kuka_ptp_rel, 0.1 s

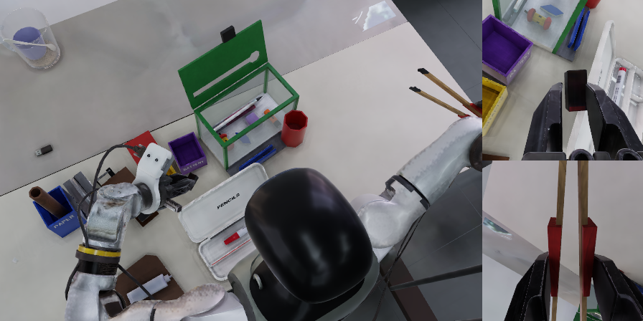R joints -119 -98 -115 38 -29 73 -77, 104 -471 178, 54 2 -84, -54 77 -32, 28. L joints -47 61 -28 -14 -64 61 -38, 267 63 127, 12 -76 -64, -85 -42 33, 16. Camera -51 124 968, 34 -19 -92, -49 -87 0

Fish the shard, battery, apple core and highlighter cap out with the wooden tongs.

R: PTP_REL {A1 -2.64, A2 1.97, A3 3.57, A4 -1.50, A5 4.93, A6 0.77, A7 -2.35}
R: GRIP(24.2)
L: PTP_REL {A1 0.62, A2 3.66, A3 0.47, A4 0.35, A5 1.24, A6 -3.03, A7 -6.47}
L: GRIP(0.0)
